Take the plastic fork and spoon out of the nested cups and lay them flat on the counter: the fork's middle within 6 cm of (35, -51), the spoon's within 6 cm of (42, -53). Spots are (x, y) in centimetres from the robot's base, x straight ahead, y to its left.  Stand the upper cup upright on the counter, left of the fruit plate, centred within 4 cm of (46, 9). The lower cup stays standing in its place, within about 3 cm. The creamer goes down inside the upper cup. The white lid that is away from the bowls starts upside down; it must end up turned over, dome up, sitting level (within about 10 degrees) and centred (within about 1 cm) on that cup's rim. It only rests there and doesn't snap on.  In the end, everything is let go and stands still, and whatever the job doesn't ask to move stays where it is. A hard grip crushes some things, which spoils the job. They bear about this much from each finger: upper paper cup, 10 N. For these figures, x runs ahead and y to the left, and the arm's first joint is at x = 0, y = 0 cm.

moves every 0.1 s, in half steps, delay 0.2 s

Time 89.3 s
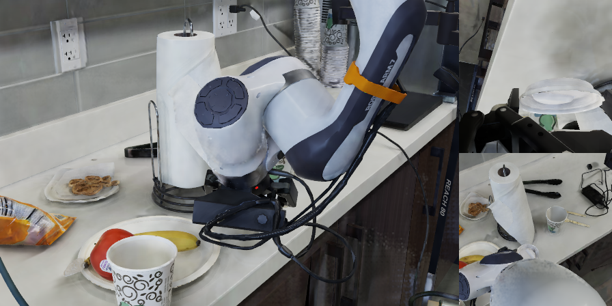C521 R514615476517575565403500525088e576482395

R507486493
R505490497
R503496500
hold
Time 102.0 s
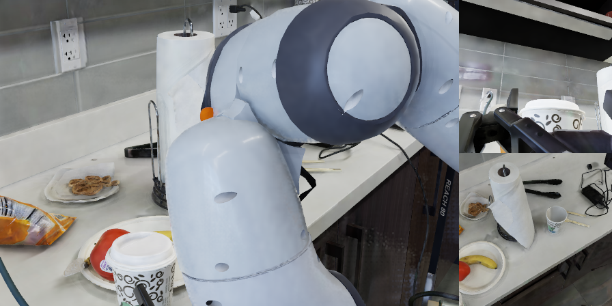C521 R483592397456432559581500559090e516529367

hold
hold
hold
hold
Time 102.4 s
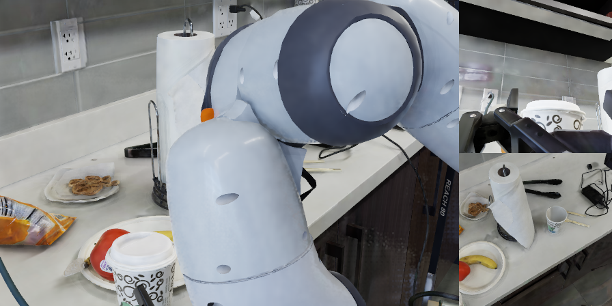C521 R483592397456432559580500560090e516529366

hold
hold
hold
hold
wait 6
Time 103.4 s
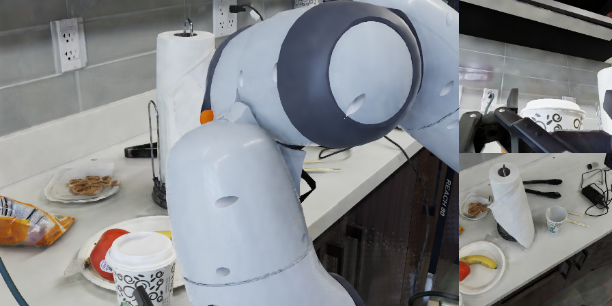C521 R483592397456432559580500560090e516529366

hold
hold
hold
hold
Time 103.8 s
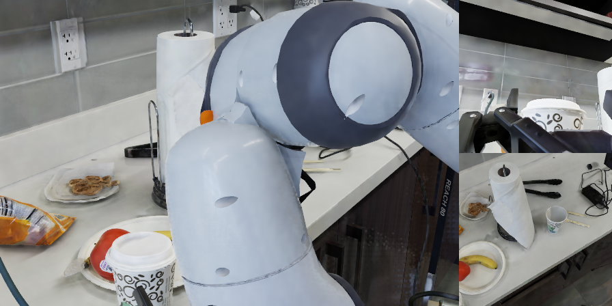C521 R483592397456432559580500559090e516529366

hold
hold
hold
hold
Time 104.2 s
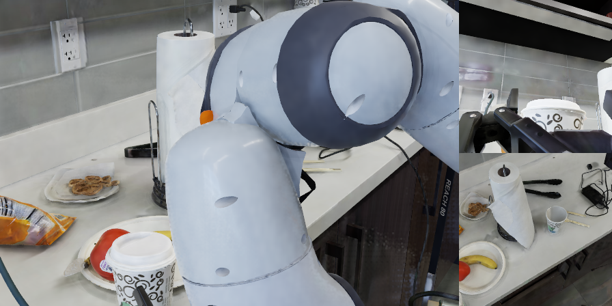C521 R483592397456432559580500559090e516529366

hold
hold
hold
hold
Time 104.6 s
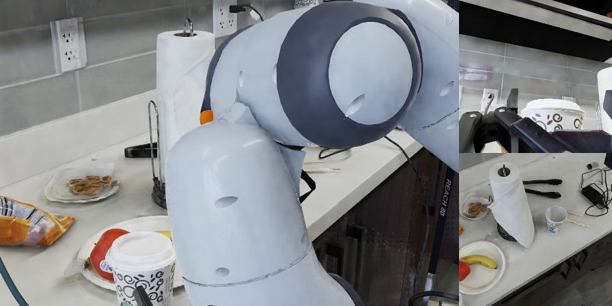C521 R483592397456432559580500559090e516529366

done
